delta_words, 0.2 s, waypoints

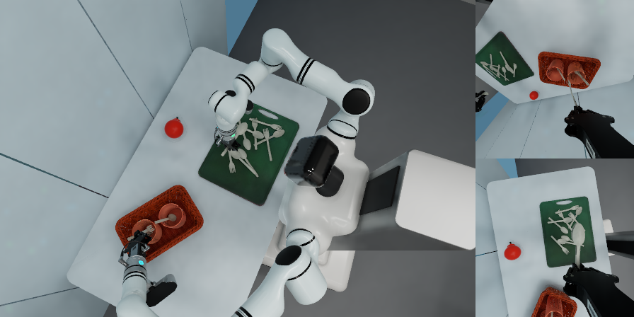R -34 1051 357, 0 100 1, 83 1 -56, 9. L -317 1004 49, -27 76 59, -78 20 -60, 1. Camera 1312, 0 96 29, 100 0 0

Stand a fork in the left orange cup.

R right 0 close 9 L left 11 up 4 near 7 tipnear 1 tipleft 2 close 1
